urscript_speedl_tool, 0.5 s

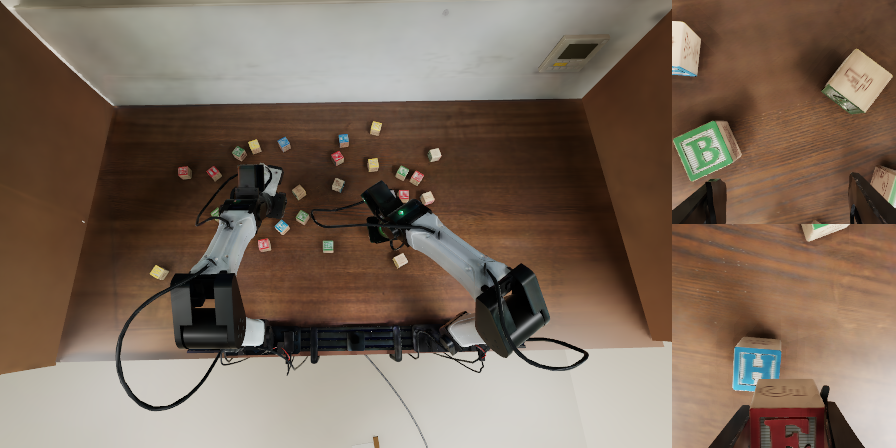R 130 849 249, -3 98 21, 98 -1 18, 29. L -175 853 337, 9 88 46, 98 0 -18, 54. Camera 933, 0 95 30, 100 0 0

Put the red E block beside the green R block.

speedl(in_tool([-0.043, -0.123, -0.011, -0.03, -0.01, 0.07]), a=5) # right
rq_move(255) # right
speedl(in_tool([0.042, -0.124, 0.024, 0.23, -0.16, -0.47]), a=5) # left
rq_move(115) # left
